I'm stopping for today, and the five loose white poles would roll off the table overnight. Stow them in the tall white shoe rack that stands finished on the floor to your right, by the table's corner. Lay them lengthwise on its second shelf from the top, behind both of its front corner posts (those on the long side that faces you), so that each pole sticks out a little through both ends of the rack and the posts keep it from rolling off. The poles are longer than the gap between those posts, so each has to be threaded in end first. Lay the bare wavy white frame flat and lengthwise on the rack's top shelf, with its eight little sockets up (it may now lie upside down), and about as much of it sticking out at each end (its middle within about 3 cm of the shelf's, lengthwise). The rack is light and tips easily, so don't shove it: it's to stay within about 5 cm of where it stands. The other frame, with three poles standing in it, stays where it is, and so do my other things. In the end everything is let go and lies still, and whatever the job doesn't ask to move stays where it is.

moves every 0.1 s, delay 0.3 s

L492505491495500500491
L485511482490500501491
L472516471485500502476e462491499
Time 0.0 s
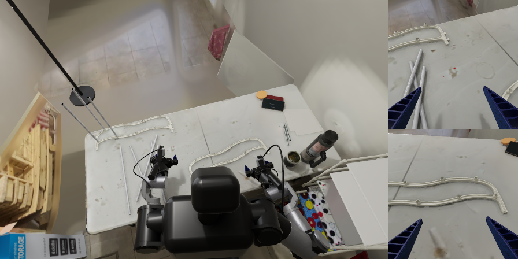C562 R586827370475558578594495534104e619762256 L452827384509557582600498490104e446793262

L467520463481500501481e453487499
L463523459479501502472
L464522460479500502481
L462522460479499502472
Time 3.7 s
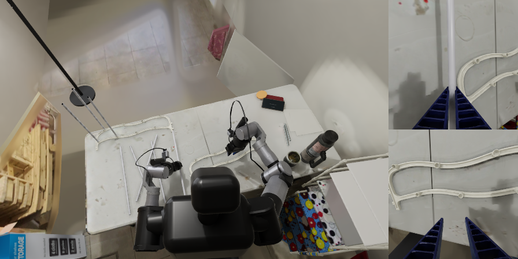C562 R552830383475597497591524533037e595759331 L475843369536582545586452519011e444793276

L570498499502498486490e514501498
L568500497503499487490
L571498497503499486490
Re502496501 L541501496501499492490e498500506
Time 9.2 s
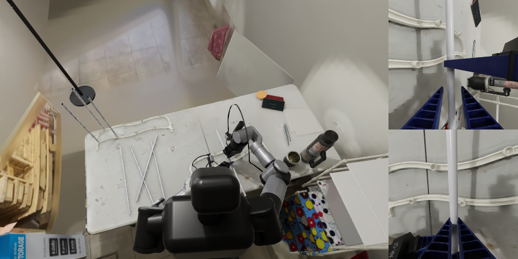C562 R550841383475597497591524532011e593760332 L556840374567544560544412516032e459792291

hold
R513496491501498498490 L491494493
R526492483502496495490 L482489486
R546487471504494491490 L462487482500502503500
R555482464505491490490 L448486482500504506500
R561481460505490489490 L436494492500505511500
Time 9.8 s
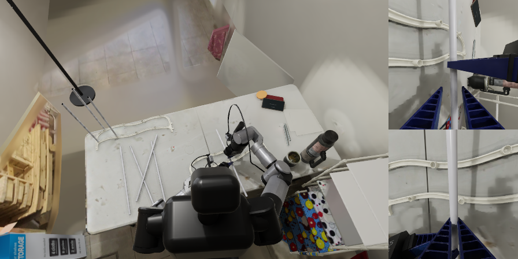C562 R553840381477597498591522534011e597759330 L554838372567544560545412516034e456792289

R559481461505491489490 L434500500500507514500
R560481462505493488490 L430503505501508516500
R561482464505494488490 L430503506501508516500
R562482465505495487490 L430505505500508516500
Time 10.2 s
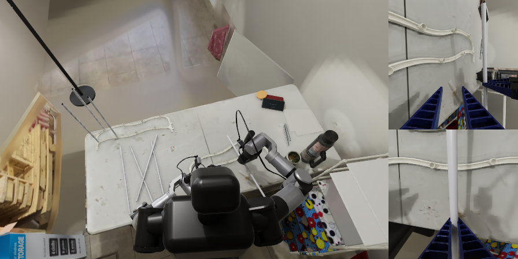C562 R577832368492600503589506546011e616752317 L531836366564553555555418515034e435789286

R564482465506497486490 L429505506500508516500
R563483466506498486490e514439463 L430506506500507516500
R564484466506499485490e503427474 L429506507500507516500e471463505
R565485468507501485490 L429506506500507516500
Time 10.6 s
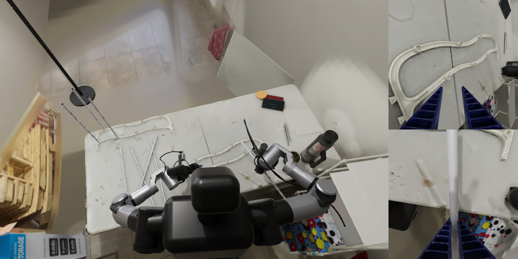C562 R603825355509599513584486552011e630734301 L501838367556568548574433508034e413774293

R566485467506501485490 L426506508500506516500
R567486464505502485490 L427506507499507516500
R568487463505503484490 L426507506499507516500
R567488464505503484490 L426507507500507516500e490482496
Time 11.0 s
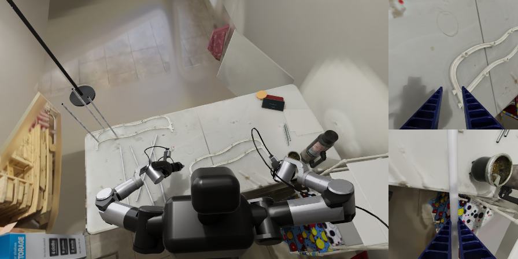C562 R630817346529592526579462547012e631705293 L472841368544580541588452500034e401759295

R567488468506503484490 L425508506500506516500e493488495
R569491470507503483490 L427507506499505516500
R569496470507503484490 L426506506499505516500
R563502466506503485490 L446504505500504512500
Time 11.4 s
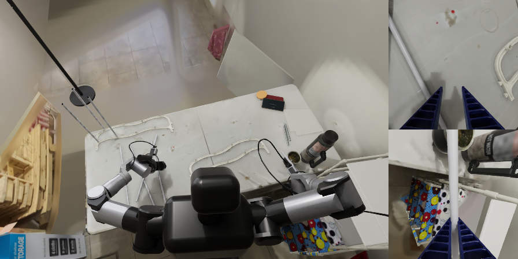C562 R658812334549580535570440539012e626693294 L442843369529589536596473489034e395748295

R559504463504504486490 L462503503499502508500
R548505456502504490490 L483502501499502504500
R541501454502504492490 L493501501
R535501449501505494490
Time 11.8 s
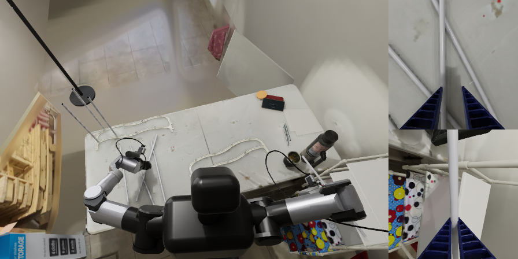C562 R684811324566563541557423529012e630701290 L417845370514593533598491483034e394745295

R531501450500505495490
R532500455500507495490
R534499461500509495490
R534499481500511497490
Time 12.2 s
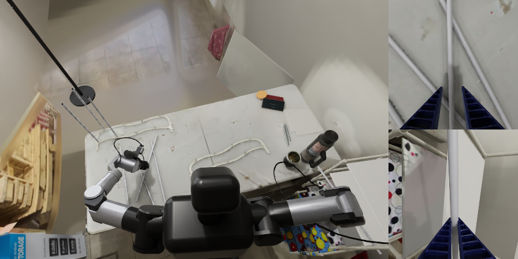C562 R700812307574555539551417522012e633709286 L414846370512594533598493482034e394745295

R532499496500513498490
R529499520501509498490
R526501529501506499490
R524501534501503499490
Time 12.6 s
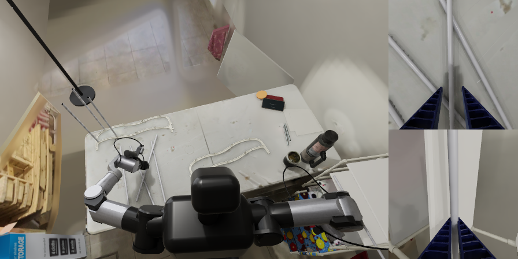C562 R714813295581552527550414514012e634714284 L414846370512594533598494482034e394745295

R522501536
R517503531
R512504526502501499490
R506504515
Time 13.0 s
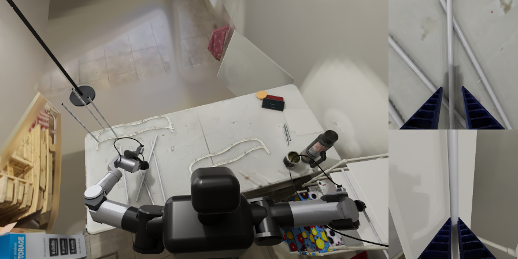C562 R723814306584551521550414511012e635719285 L414846370512594533598494482034e394745295

R502502508
R501500502
hold
hold
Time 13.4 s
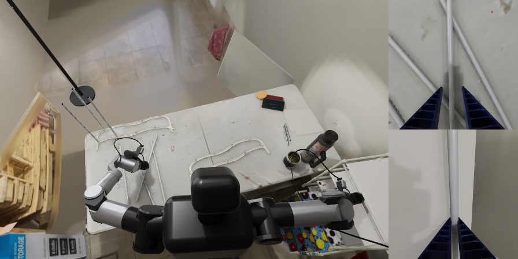C562 R726816315584550521549413509012e635725286 L414846370512594533598494482034e394745295

hold
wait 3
R501500500500500500514 L500512500
R501500500500500500508 L500523500
R489500499500500500506 L500532498
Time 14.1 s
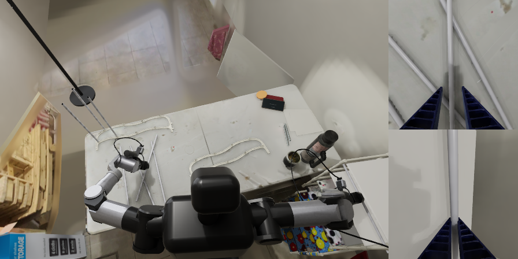C562 R726816315584550521549413509012e635725286 L414846370512594533598494482034e394745295

R477499499 L498535498
R461498498 L498525498
R451497497 L497512498
R444502498498499503500 L498504501500499500467
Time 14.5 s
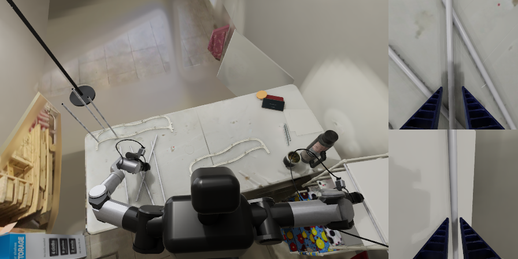C562 R724816315584550521549413509020e635724287 L415855371513594533598494481034e397750296

R443503500498498504500 L500502500500499499467
R441516510494494510506 L501501500500500499480
R440530517489490517506 L500500500500500500490
R440533525489487521509 L500490500500500500490
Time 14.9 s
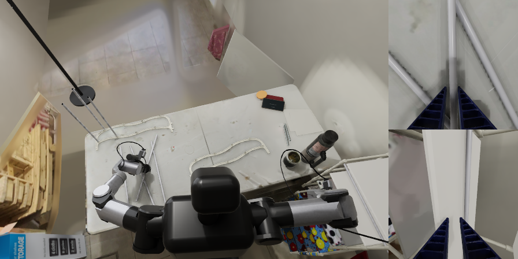C562 R704815313584551521550414510020e634717287 L414860370512594532598494482016e399754297

R441532527489487522506 L500480500500500500490
R439526527491487521506 L509467501501499498490
R436521529493486520500 L519459502501498495490
R434514528495486520500 L543470501501497490490
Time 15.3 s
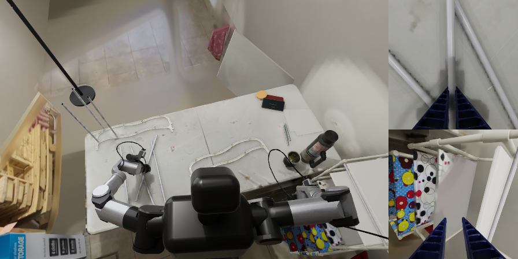C562 R680827319566572522565431532028e634713289 L414858370512594532598493482011e398753297

R433510529496486520500 L561484500501494486490
R434506529497487519500 L572493498501494483490e506520495
R433505529498489518500 L570495498501494483490e508525494
R432503530497493517500 L570496497501493483490
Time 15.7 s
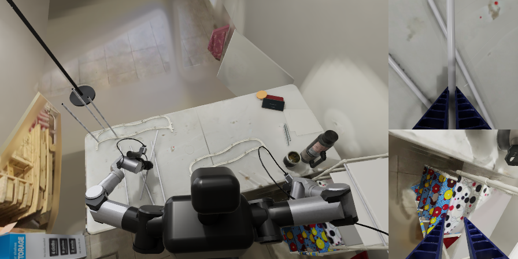C562 R652835329537590522573457553033e633712291 L425846370519592534598484487011e395747295

R432502531497495516500 L569495498501493484490
R435499534498498513500 L570494498501493483490
R436498533497501511500 L570494498501493483490
R436495536496504510500 L569495498501493484490
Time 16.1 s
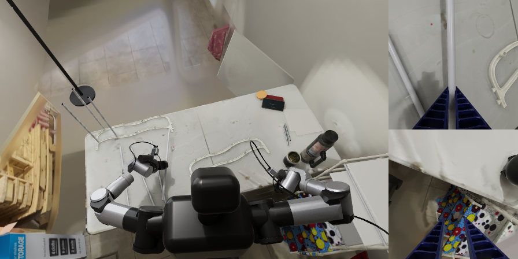C562 R624837338510598518573480565033e633716293 L454845371537585539592462497011e399756294

R437494536496506508500 L569495498501493483490e530540489
R437493537496508507500e481549533 L569494498501493483490e535541486
R437493536495509507500e473546538 L567495498500492483490
R437492537495510507500 L566495499500492483490
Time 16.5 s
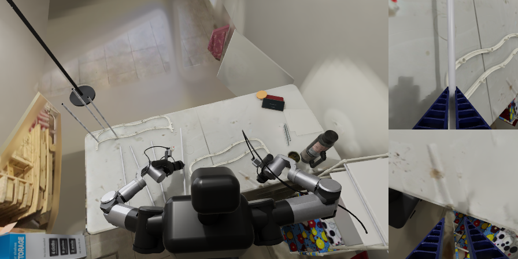C562 R597837350495599512577496563033e631731301 L483843371551573545581441504011e407769293

R438492537495510506500 L566497498500492483490
R438493535495510506500 L565497498500492484490
R438494534495510506500 L563497498500492484490
R439494534494509505500 L546498499500494488490
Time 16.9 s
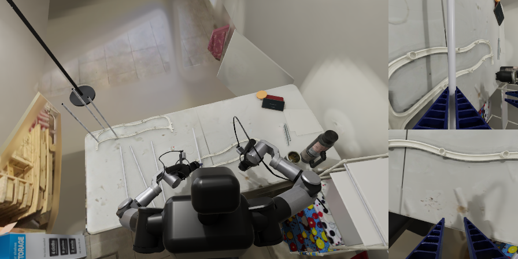C562 R570834363487599505585509552033e618748316 L511841372562558553563423511011e424784289

R441494533494509505500 L530501499499496493490
R457496525496508504500 L513501500499498497490
R473498516497505502500 L503500501
R489500507498503501500 L498501501
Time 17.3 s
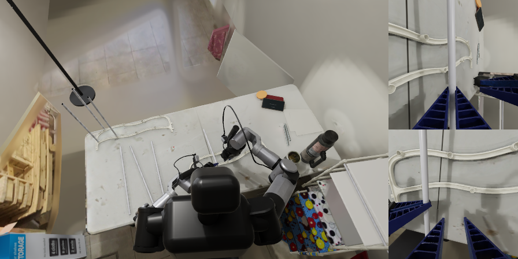C562 R543831376478598499590520539033e599754332 L534839372567545559547413514011e442792285

R496501502
R502502500
hold
hold
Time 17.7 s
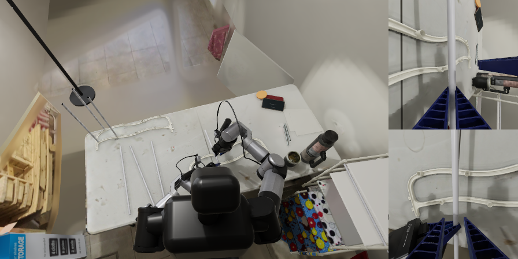C562 R532829381475597497591525533033e588754337 L536840372567545559545412515011e445792284

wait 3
R498508500
R496516499
R494524497
R494527498
R496520498
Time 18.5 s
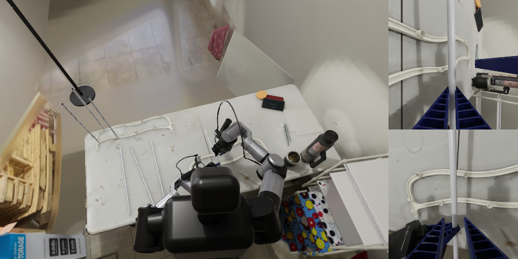C562 R532832382475597497591525532033e587755337 L536840372567545560545412516011e445792284

R499511498
R499504500500500499467
R499503499500499499467
R499501500500499500481
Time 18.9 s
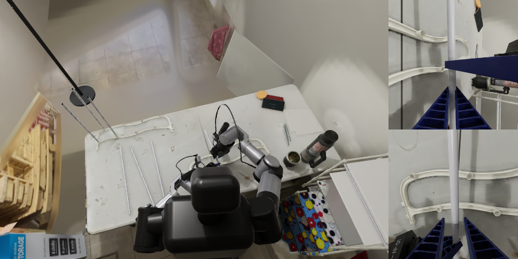C562 R530840381475597497591525532033e584758337 L536840372567544560545412515011e445792284

R499500500500500500489
R499500500500500500490
R499500500500500500490
L500500500500500500524
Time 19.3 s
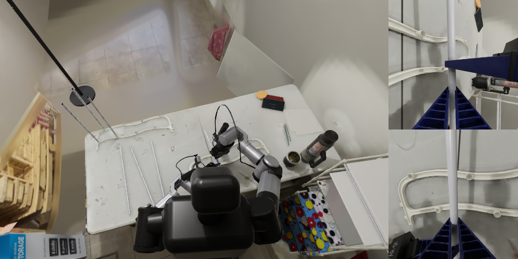C562 R530841381475597497591524532011e583759336 L536840372567545560545412516011e445792284

L500500500500500500524
L500500500500500500519
hold
hold
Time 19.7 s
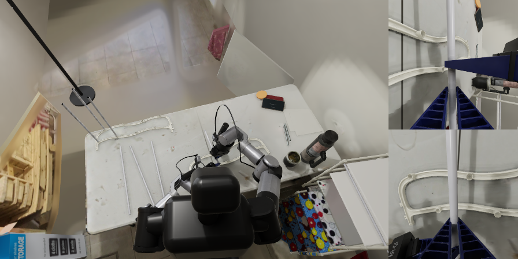C562 R530841381475597497592524532011e583759337 L536840372567544560545412516023e445792284

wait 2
R515497494501498498490 L491494493
R529493487502497496490 L481488485
R550490478503495493490 L459489481498500505500
R560487471503493492490 L444490480497500510500
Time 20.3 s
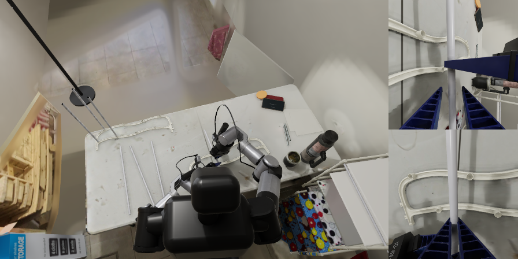C562 R531840381476597497591524533011e585758336 L536839372567544560545412515034e443792283

R566486469503493491490 L432497489496500517500
R564485470503493492490 L429505496494501522500
R564485470504493491490 L426508501494501524500
R565485470504494491490 L427507501494501524500
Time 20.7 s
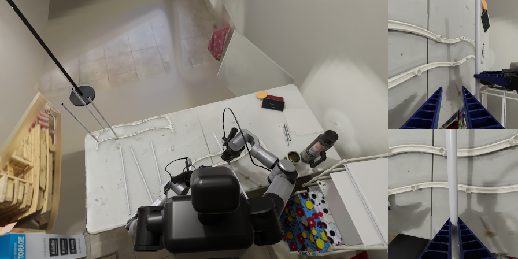C562 R552836373485599500590513541011e602754329 L517836364562554557554418519034e431790276

R564484470504494491490 L427508501494500523500e477484509
R565484471504495490490e532467458 L426508501494500523500e481485508
R565485471505496489490e526463458 L426509500494500524500
R565484471506498488490 L426509501494501524500
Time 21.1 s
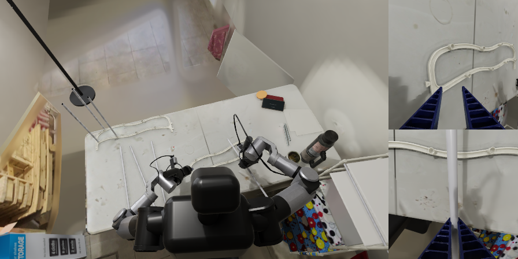C562 R579830362498600505587499549011e621743316 L487840362539578549578444526034e417782278

R565484471506499487490 L427509501493501524500
R564484471506499487490 L426510500493500524500
R565484470506500486490 L445508500495501517500e495493506
R566485468506502485490 L463506499496500511500e499498502
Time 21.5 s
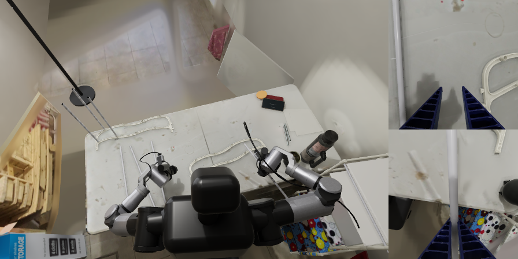C562 R607823352514598514583481552011e631726301 L456844360511591540592476530034e410776282

R566486467506503485490 L483503500498499505500
R565486467506503485490 L495501500
R565486467506503485490
R566487466506503485490
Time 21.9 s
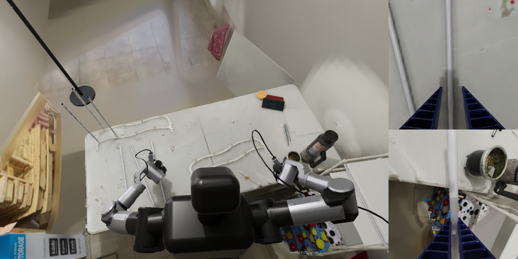C562 R635816343533591526578458547011e630702293 L436847360491594533595499530034e407773285

R567491468506503484490
R567494469506503484490
R563500468506503485490
R561504467505503485490
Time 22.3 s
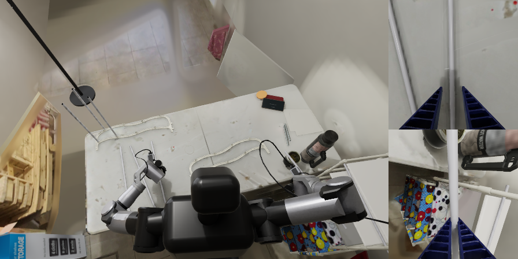C562 R662811333552577535568437537011e627694291 L436847360490594533595499530034e407773285

R552505461504503488490
R544503456503504491490
R537501451501505493490
R532501452501505495490
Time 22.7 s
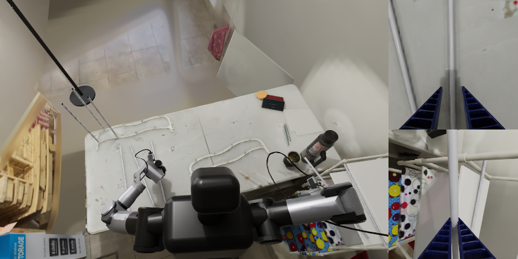C562 R687811322568561541555421528011e631702289 L436847360490594533595500530034e407773285

R530500453500505496490
R530500455500506496490
R532499473500510496490
R532499489500513497490
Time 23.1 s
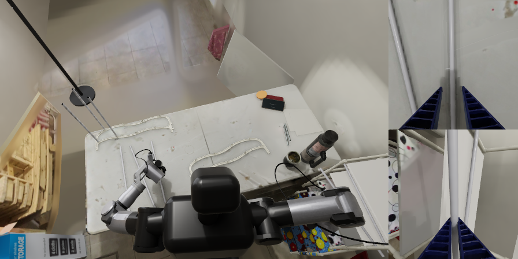C562 R702812305575554538550416521012e633710286 L435847360490594533595500530034e407773285

R528500515502511498490
R525502525501509499490
R519502536502505499490
R515501540
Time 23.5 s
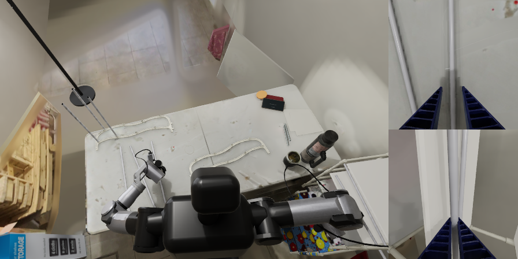C562 R715813295582551525549414514012e634715285 L435847360490594533595500530034e407773285

R509504534
R507505528
R503505517
R501504510
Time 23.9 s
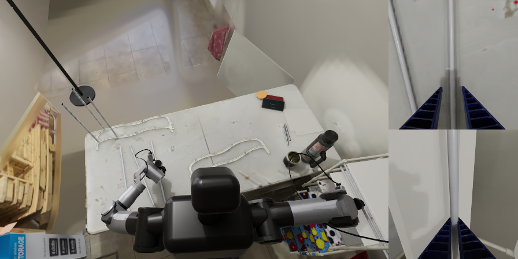C562 R722814308584550520549413511011e634719287 L435847360490594533595500530034e407773285

R501502503
hold
hold
hold
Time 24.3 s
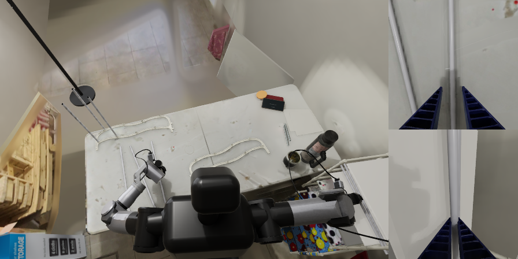C562 R723816314584550521549413510012e634723288 L435847360490594533595500530034e407773285

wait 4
R500499500500500500514 L500512500
R500499500500500500509 L500524500
R489499500500500500505 L500533498
R478498499 L500535499
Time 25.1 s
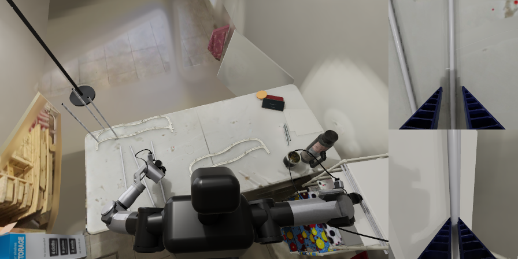C562 R723816314584550521549413510012e634723288 L435847360490594533595500530034e408773285

R462498498 L500525498
R452497497 L500512498
R444504501498498504500 L500504501501500500466
R442509505496496507500 L501502501500500500466
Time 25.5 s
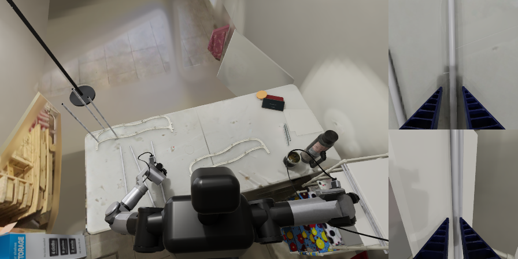C562 R717815314585549521548413509019e634720289 L435860360490594533595500530034e411776284

R442521515492492514508 L502501500500500500480
R442532523489489519508 L502500500500500500491
R442532527489487521510 L502490500500500500491
R441529527490487521506 L502479500500500500491
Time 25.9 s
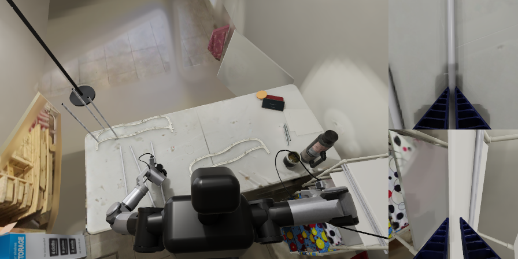C562 R695818314580556521554417516021e634715289 L435862360489594533595500530011e411777284

R440522528493487520505 L511464505502500496491
R437518529495487520500 L521455509503501492491
R436512527495487519500 L544464516505502484491
R434508527496487519500 L562477522507503477491e513512499
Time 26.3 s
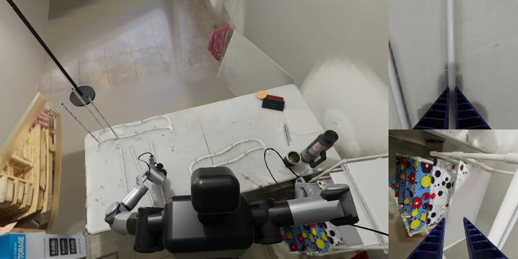C562 R670831323556580522570441541032e633712290 L436856359490594532595500530011e411776284

R434505528498489518500 L571485519507503475491e521519496
R436504528498490517500 L568489516506501476491
R434503529497493516500 L570492511506500478491
R434501531497496514500 L571493507506499479491
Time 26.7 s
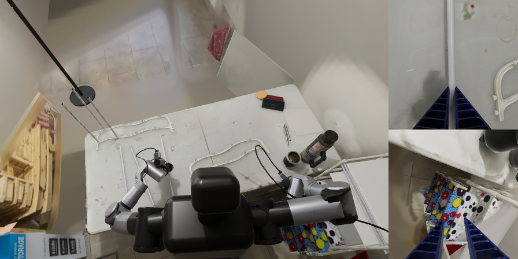C562 R643836332527594522574465558033e633712292 L456844365515591539593474526011e412777284

R435499533497499512500 L573495502505498479491
R437498532497501511500 L572496500505498480491
R438495534496504509500e494542521 L572498497504498481491
R438494534495507508500e489546526 L572498496504497481490e542517487
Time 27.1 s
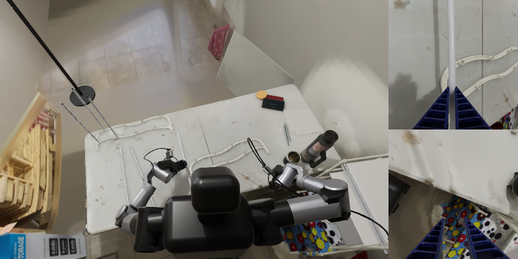C562 R615837342504598517574486566033e632718296 L485841371542577548579443522011e423785282

R438493535496509507500 L571498496504497482490e541513489
R439493534496509506500 L570499496504497482490
R438493535495509506500 L552500497503499487490
R439493535495509506500 L534502496501499491490
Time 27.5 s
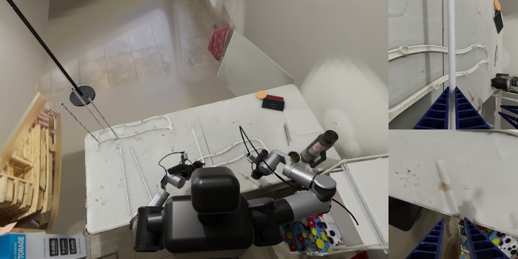C562 R589836354493599510580500560033e628734306 L515839372559558556559422518011e438792279

R440493534495509506500 L515500500501499496490
R440493533494509506500 L506500499e495498508
R441494532494510505500 Le490498509
R442494532495510505500
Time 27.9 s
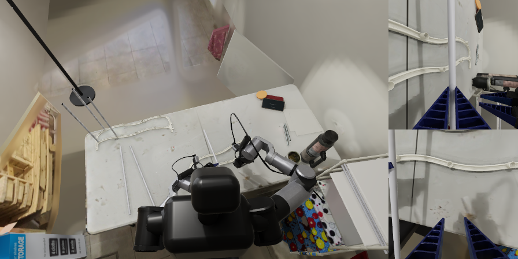C562 R563833367485599503587512549033e614747322 L534839371567545560545412516011e448794278

R458496523496507504500e459508521 L501498501
R473497515497505502500e470506513
R489499508498503501500
R496499503 Le495498505
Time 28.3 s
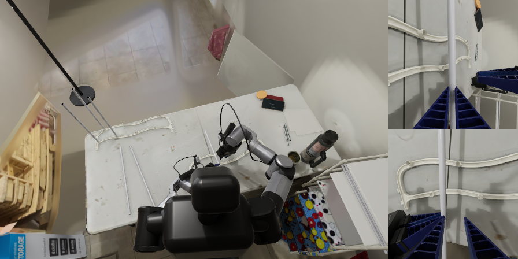C562 R538830378477597498591522536033e595752335 L535839371567545560545412516011e446793280

Le495498505
hold
hold
hold
